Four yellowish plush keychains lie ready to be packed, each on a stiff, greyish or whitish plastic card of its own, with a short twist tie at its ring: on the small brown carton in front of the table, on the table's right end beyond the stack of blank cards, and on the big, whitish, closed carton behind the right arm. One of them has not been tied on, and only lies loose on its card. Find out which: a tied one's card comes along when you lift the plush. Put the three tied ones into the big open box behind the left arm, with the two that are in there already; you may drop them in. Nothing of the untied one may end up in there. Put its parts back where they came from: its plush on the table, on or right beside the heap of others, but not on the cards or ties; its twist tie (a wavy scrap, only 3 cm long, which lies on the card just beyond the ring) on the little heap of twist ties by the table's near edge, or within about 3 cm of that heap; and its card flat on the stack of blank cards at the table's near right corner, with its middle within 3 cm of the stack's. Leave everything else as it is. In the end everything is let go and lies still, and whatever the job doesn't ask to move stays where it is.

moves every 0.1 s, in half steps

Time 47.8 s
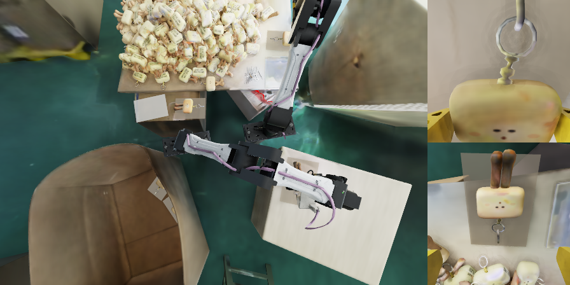C582 R581685413500600504492504400094 L577686234507599510400507497071

L496508500500500502477
L496510498500500502485
L496510498500500502485
L496510500500500502485
L496510500
L496510500
L494510499
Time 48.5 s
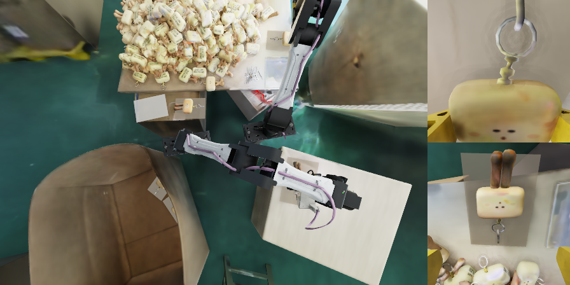C582 R581685413500600504492504400094 L576686234507599510400507497067

L494510499
L496508500
L496506500
L496506500
L496506500
L496506500
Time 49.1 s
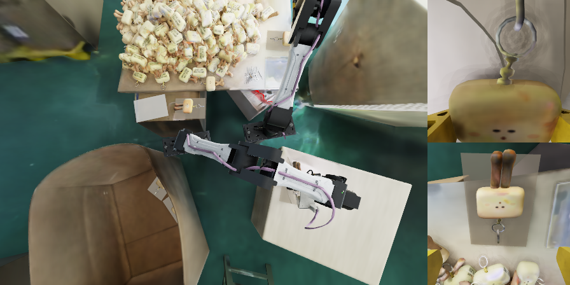C582 R581685413500600504492504400094 L576687234507599510400507497067

L498504500
L498504500
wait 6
L500484498
L500464498
L500436498
L500412500
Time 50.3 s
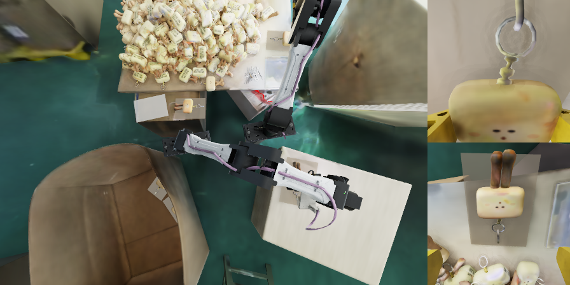C582 R581685413500600504492504400094 L576684234505599510400505497067

L504406500
L502414502
L498438504
L496456504
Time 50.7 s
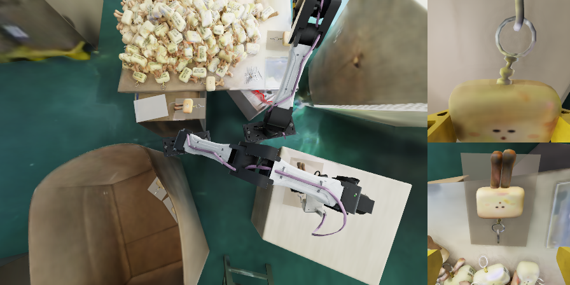C582 R581685413500600504492504400094 L576677233505599509400505497067

L500466504
L506468503501500494490
L508468501501500492490
L510468499501500492490
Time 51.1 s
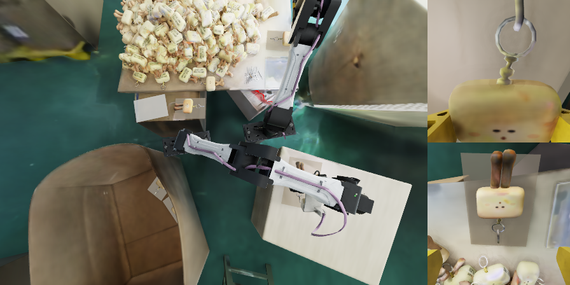C582 R581685413500600504492504400094 L575676234503599510400503497067

L510470501501500492490
L510472501501500492490
L504480502
L504482502
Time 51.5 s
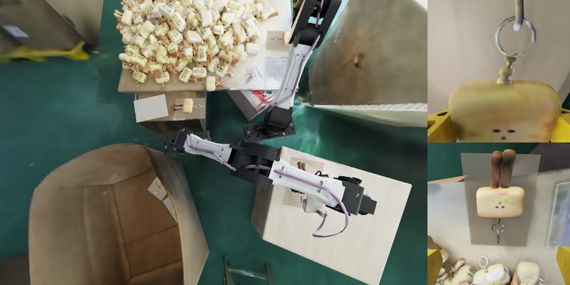C582 R581685413500600504492504400094 L576675234504599510400505497067

L504484500
L502484500
L504484500
L502486500
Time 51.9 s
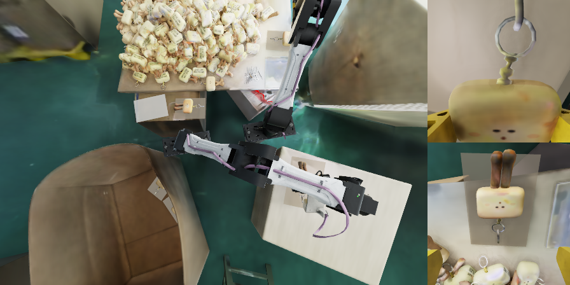C582 R581685413500600504492504400094 L576673234505599510400506497067

L502494500
hold
L500508500
L498508500
L498506500
L498506500
L498506500
L498506500
L498506500
L498506500
L488484503498494500490
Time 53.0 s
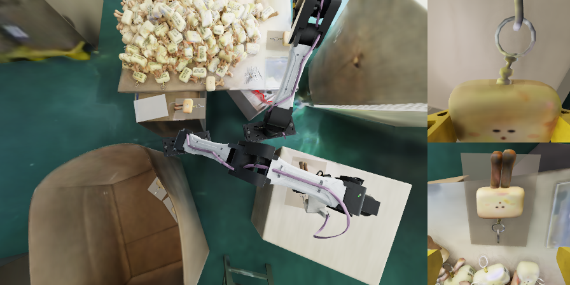C582 R581685413500600504492504400094 L576672234507599510400507497067

L477462508498488500490
L456418514492478495490
L444374517489468489490
L421348526485460486490
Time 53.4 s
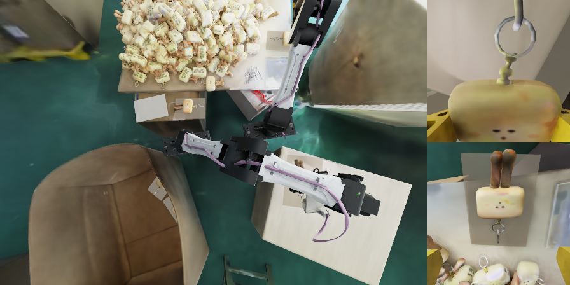C582 R581685413500600504492504400094 L570661236507599509401509487067

L410346533481454486490
L395366548479448490490
L392384558477446492490
L387402571477442494490
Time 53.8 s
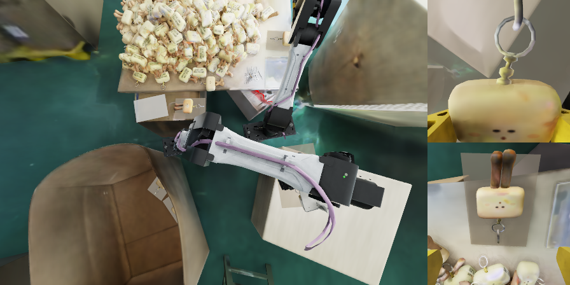C582 R581685413500600504492504400094 L555639243514599504407514467067

L386410575475440491490
L383424583475436490490
L383434589473434489490
L384450595475430488490
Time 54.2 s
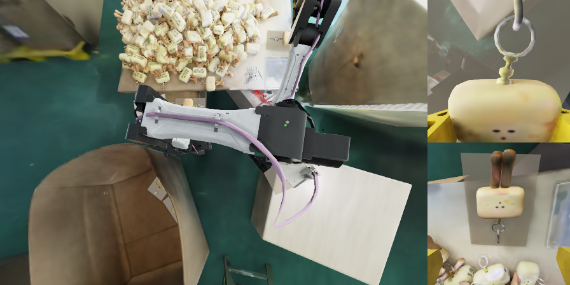C582 R581685413500600504492504400094 L533623261523597499427516434067

L388460600475426486490
L388474602480422482490
L389480604482418480490
L388488600488414479490
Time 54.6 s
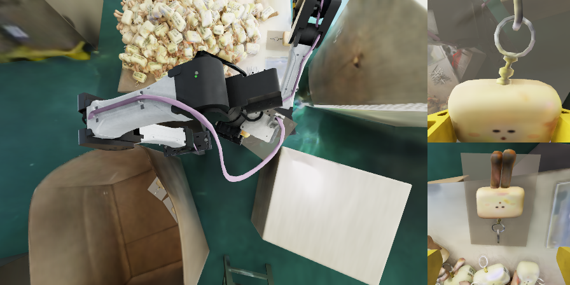C582 R581685413500600504492504400094 L513617280534594504466516408067

L390492596492412477490
L393498586496412480490
L396502580500410482490
L399506568503412486490
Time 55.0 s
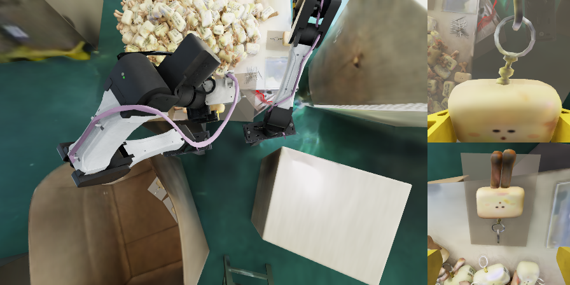C582 R581685413500600504492504400094 L492616295538589525520519404067

L400506560505412488490
L401508551507412493490
L397508546509410495490
L394506538508410499490
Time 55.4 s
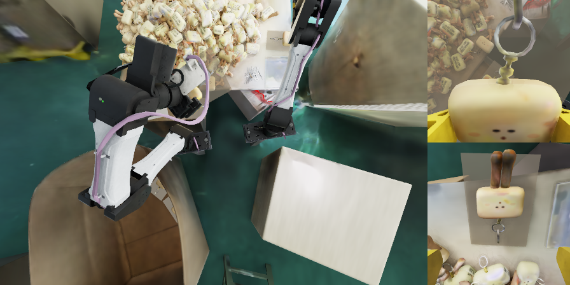C582 R581685413500600504492504400094 L473617303522587545567521428067

L390506533506410503490
L389506523504410504490
L386508515499412506490
L383508503497412506490
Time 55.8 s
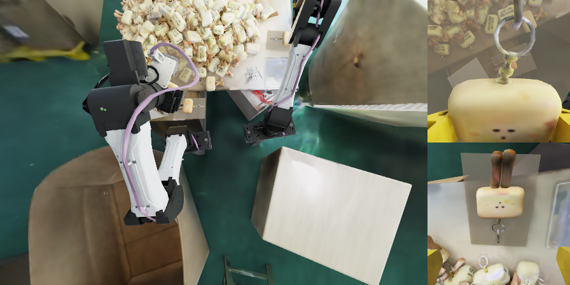C582 R581685413500600504492504400094 L454619304494587549594522473067

L380508496493412507490
L379510486489414505490
L375512480488414503490
L371510465488410499490
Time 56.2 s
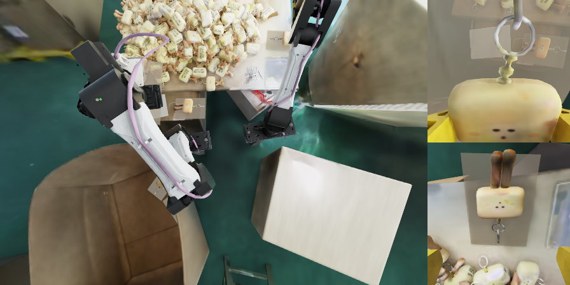C582 R581685413500600504492504400094 L438621300473590535596522516067

L370510457488410499490
L367508441490410497490
L364506430492410497490
L364504410496410500490
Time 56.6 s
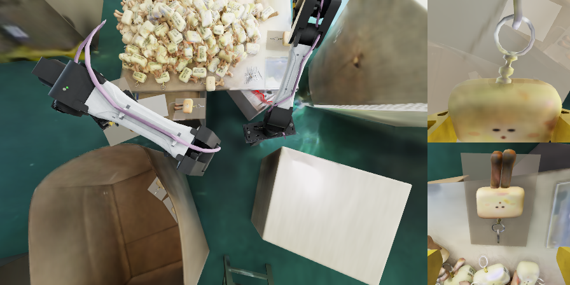C582 R581685413500600504492504400094 L417625287469595507573519566067

L365506400498410500490
L368512387502414502490
L371516381504416502490
L378518373505420507490
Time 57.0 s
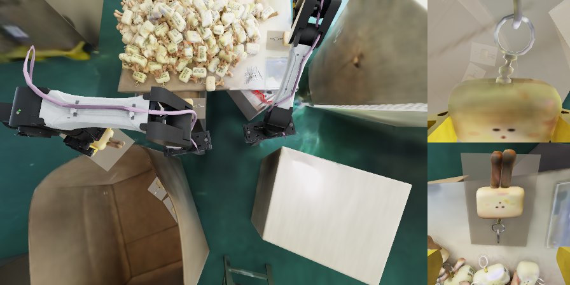C582 R581685413500600504492504400094 L399630268477597492534516593067

L380522370505424509490
L387530364507428511490
L391534361509432515490
L395538357508434519490
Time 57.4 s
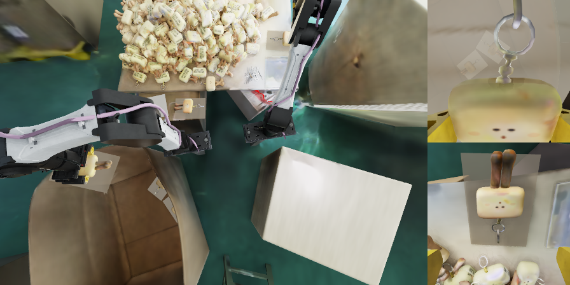C582 R581685413500600504492504400094 L387636248483598487499513599067

L398540355508438521490
L398542355508440525490
L400546354507442527490
L407544362505448529490
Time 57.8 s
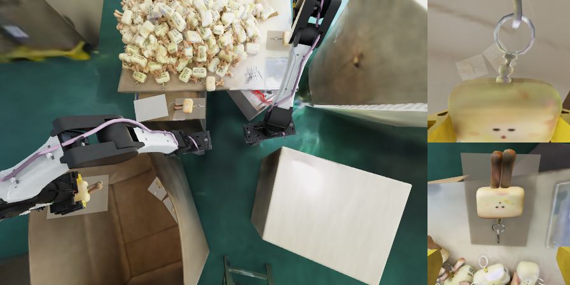C582 R581685413500600504492504400094 L373646222482597485463508592067

L414542369505454529490
L428530398503464526490
L440520420502474522490
L456510454500484518528
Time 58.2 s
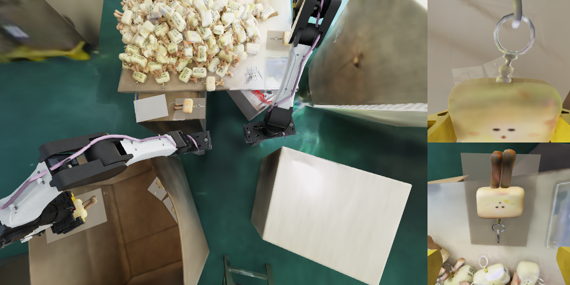C582 R581685413500600504492504400094 L366652207477596483446502584071

L467502473499492514528
L475500484499496510520
L479502486499498508500
L481502486499498506500
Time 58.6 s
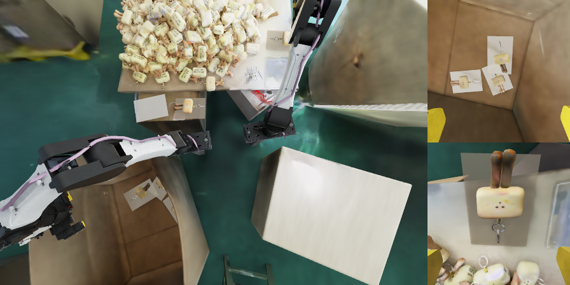C582 R581685413500600504492504400094 L364651206475595482444501583094

L481502486499498506500
L485504488
L491506493
L496506496
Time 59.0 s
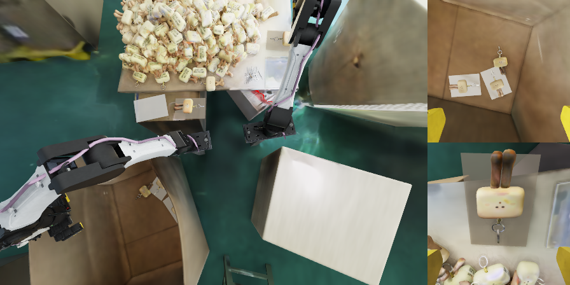C582 R581685413500600504492504400094 L362652205473594482443500582094

hold
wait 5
L512502523500500496500
L522504546501500490500
L544508589502502482500
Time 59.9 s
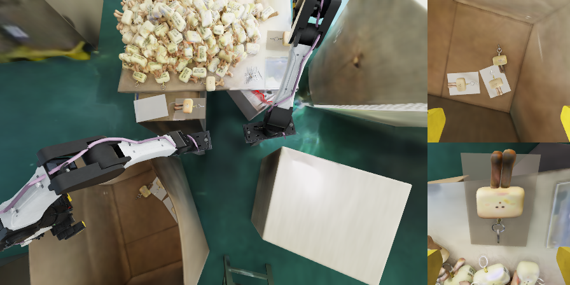C582 R581685413500600504492504400094 L363653205474595482442499582094

L564502623500504476500
L580492650497506474500
L589490653495504471500
L600500648493504471500
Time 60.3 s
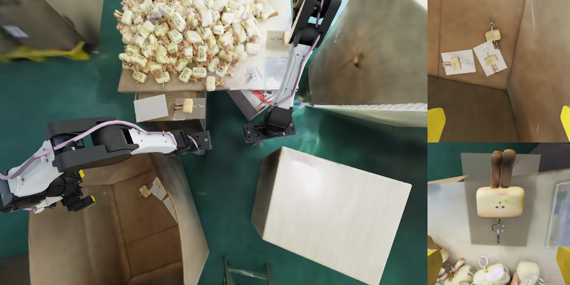C582 R581685413500600504492504400094 L372655231485598485448505585094

L609510643493504469500
L615516640491504471500
L615514638490506475500
L616516632490508479500
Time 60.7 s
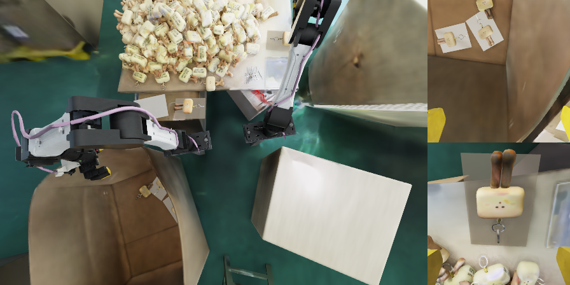C582 R581685413500600504492504400094 L386658256496599484456512589094

L618518628492510481500
L621526622492510483500
L623530619494512483500
L626534613495514485500
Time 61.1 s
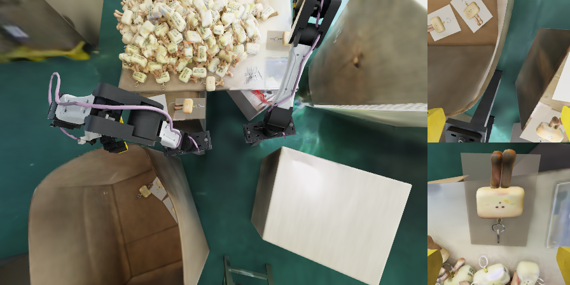C582 R581685413500600504492504400094 L401663280500599483470516594094

L626536609497514488500
L628540607501514490500
L628542605505514490500
L627544603509514493500
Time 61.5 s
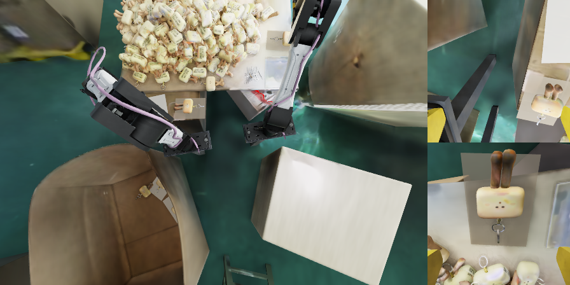C582 R581685413500600504492504400094 L417669298502599484484516597094

L625544601511514495500
L625548599514516497500
L625552597516514500500
L615564580514510501500
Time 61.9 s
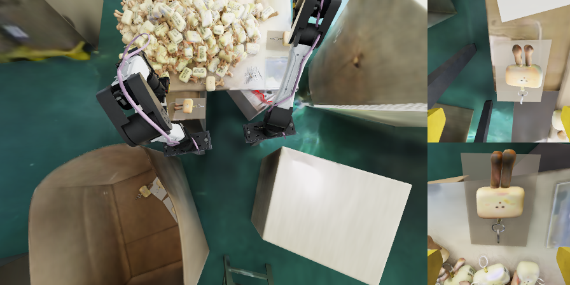C582 R581685413500600504492504400094 L440676319501600493503507600094

L602570566512506503500
L569568539507500507500
L542560522505496509500
L516536504501494508500
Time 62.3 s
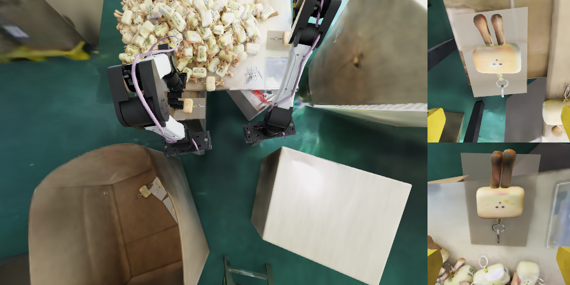C582 R581685413500600504492504400094 L452686328500600499507501600094

L503520492499494506500
L498510482495498506500
L499508474493500505500
L499508470489500505500
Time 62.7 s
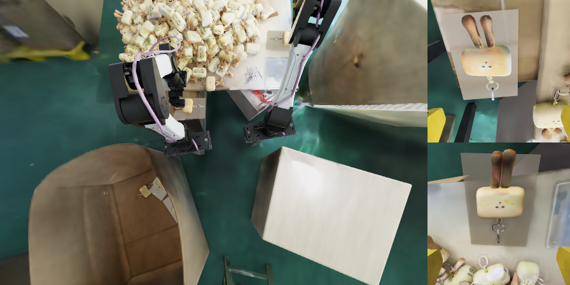C582 R581685413500600504492504400094 L452687331499600502505498600094

L499508466489502505500
L499504472489502505500
L500502478492502503500
L499498488
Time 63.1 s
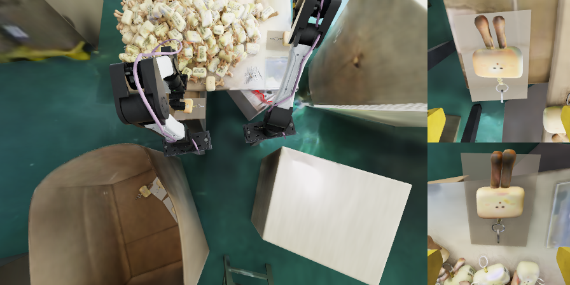C582 R581685413500600504492504400094 L452688327497600498505502600094

L499498494
hold
hold
hold
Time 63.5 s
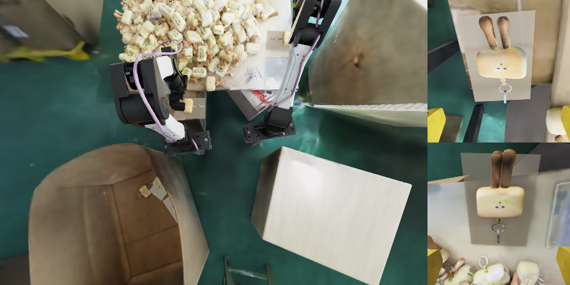C582 R581685413500600504492504400094 L451688326497600497505503600094

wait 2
L501522514508502501500
L499544528514502501500
L500576522510504501500
L500596516506504501500
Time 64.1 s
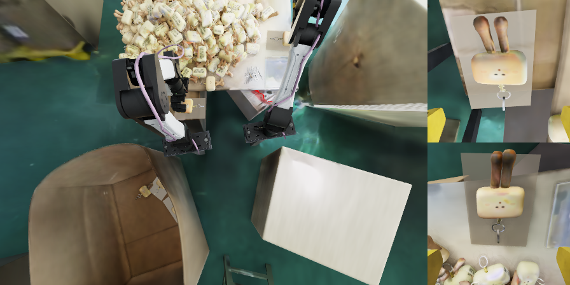C582 R581685413500600504492504400094 L452695326497600498505502600094

L501592510
L499578514506502501500
L498560524510502501500
L497550526510502501500
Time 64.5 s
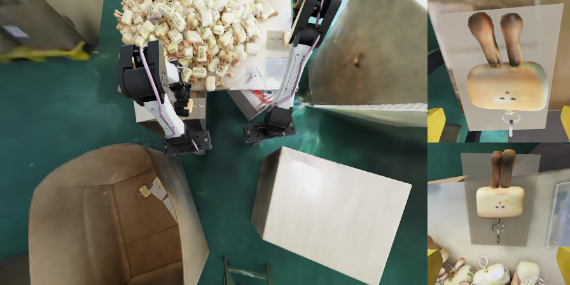C582 R581685413500600504492504400094 L452707325497600496506504600094

L498546520508502501500
L497546514506502501500
L497546506502502500500
L498544500
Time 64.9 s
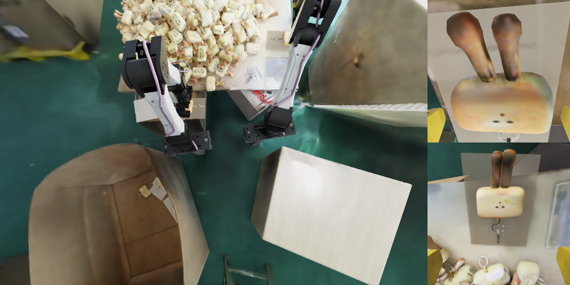C582 R581685413500600504492504400094 L452712326497600498506503600094

L498532500
L498520504
L497510506502504500461
L500510504500504500461
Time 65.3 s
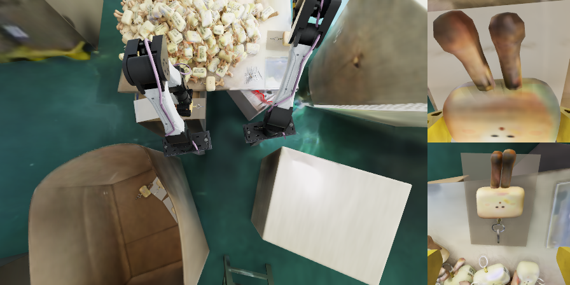C582 R581685413500600504492504400094 L452715325497600498506502600075

L500510502498504500480
L498510502498502500487
L498508502498502500487
L500504502500502500487
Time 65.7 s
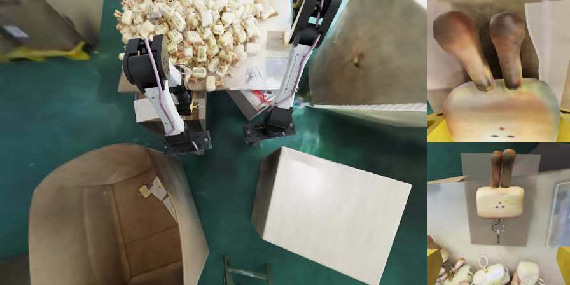C582 R581685413500600504492504400094 L452716325497600498506503600069

L500484502
L500466502
L500438502
L502414502
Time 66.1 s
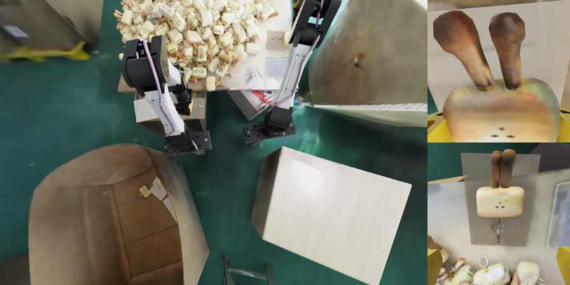C582 R581685413500600504492504400094 L452712326497600498508502600069

L500418502
L500432496
L501462486494498499490
L502478484492498499490
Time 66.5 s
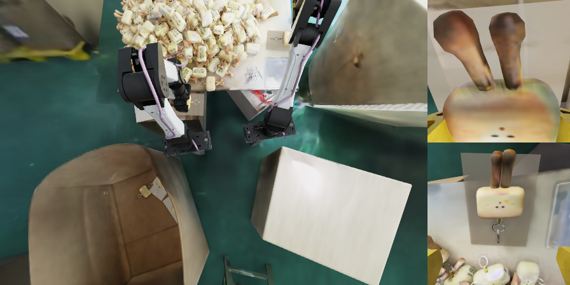C582 R581685413500600504492504400094 L451703327496600499508501600069

L501486490
L500486498
L500486504
L499486506
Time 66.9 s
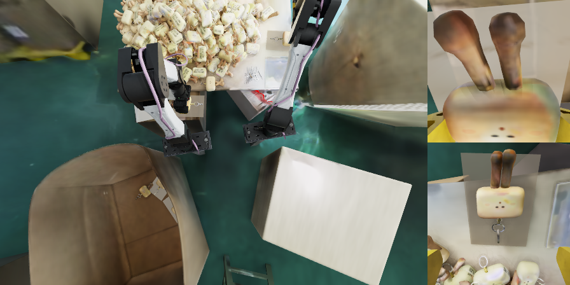C582 R581685413500600504492504400094 L452703325497600496508504600069

L499488508
L499490506
L500496502
hold
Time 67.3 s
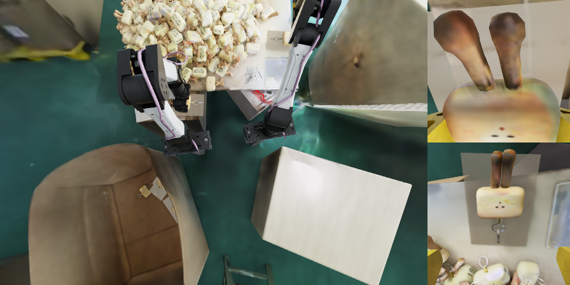C582 R581685413500600504492504400094 L452701326497600497508503600069

hold
hold
L494488497
L488476495
L483468492
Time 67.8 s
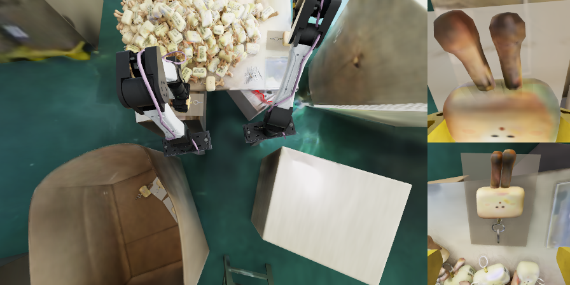C582 R581685413500600504492504400094 L451699326497600498507502600068

L479464490496500500490
L477466488494502499490
L477466484494504499490
L468458477492504499490
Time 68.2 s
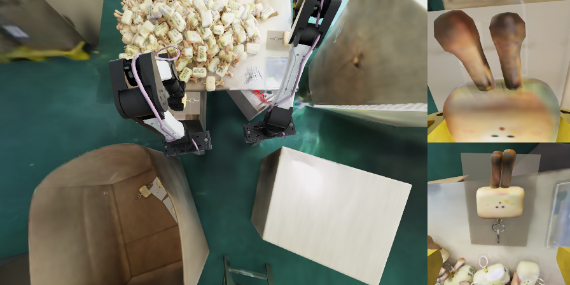C582 R581685413500600504492504400094 L447693325497600498505502600068

L461450472492504499490
L440426460492502501490
L423408444489502505490
L407398423485498507490
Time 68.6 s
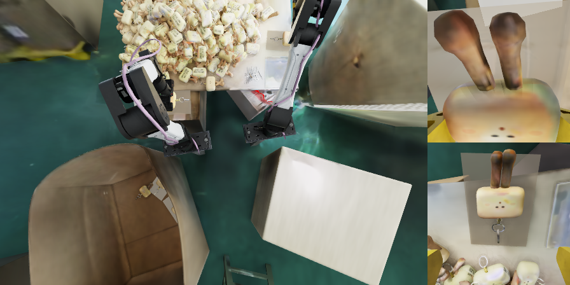C582 R581685413500600504492504400094 L436681321495600498499502600068

L403398406481498506490
L402408388476494504490
L407416378474490499490
L410426371476486498490
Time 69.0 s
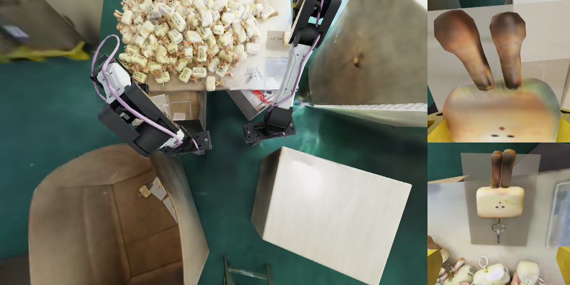C582 R581685413500600504492504400094 L420667308491599492487506599068

L412432369478482496490
L415442363480480496490
L415450363484478494490
L420464357487478493490
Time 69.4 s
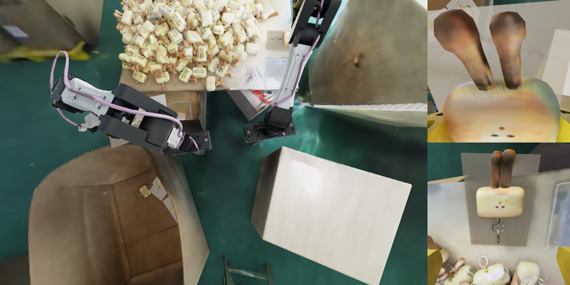C582 R581685413500600504492504400094 L402655283493598483464514592068

L422474356489478491490
L426482354493480493490
L426488354494482495490
L430494350498486498490
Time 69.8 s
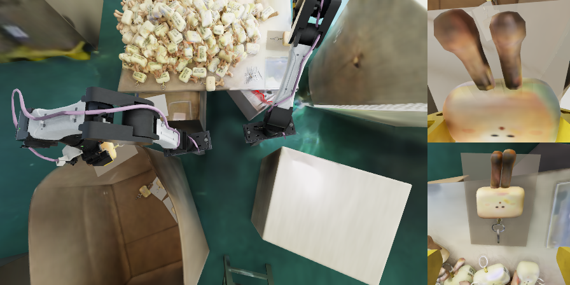C582 R581685413500600504492504400094 L391651261498598479448517584068

L433498347500486500490
L435504345502490504490
L435508345501492508490
L437510345503494514490
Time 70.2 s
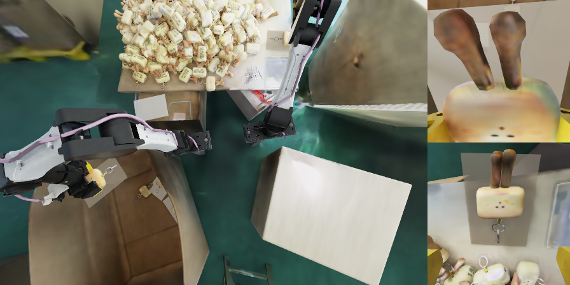C582 R581685413500600504492504400094 L382650232501598479436517574068

L433510343502496518490
L431510341500498524490
L429512338497500528490
L431512339495502532490
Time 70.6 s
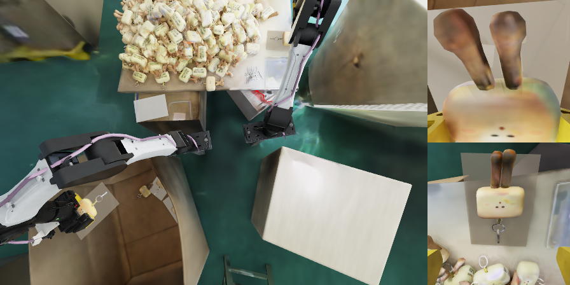C582 R581685413500600504492504400094 L375650205494597477428511569068

L430510334493504533490
L435510343491506535490
L438510351489508535490
L449510386491508529490
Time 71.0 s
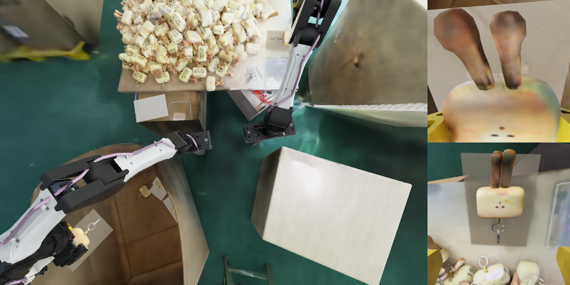C582 R581685413500600504492504400094 L370651180482594472425505566068

L452510413491510525490
L461508450494510520527
L467508473497510514527
L470508481497510512518
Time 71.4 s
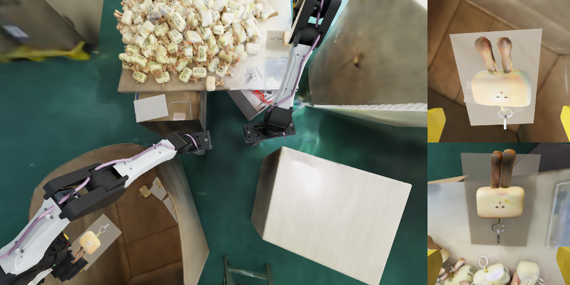C582 R581685413500600504492504400094 L367651174476593471425502566094

L474508481497508510500
L475514484497506508500
L477514484497506508500
L481514486497506506500
